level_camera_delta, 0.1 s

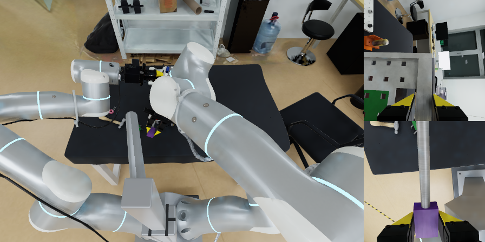R -111 694 400, -48 85 -24, 88 46 -13, 26. L -92 688 704, 96 24 17, 25 -97 -4, 19. Camera 965, 1 84 55, 100 -2 0

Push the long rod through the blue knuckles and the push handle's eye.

R500500499500500500474 L502502496499501500481
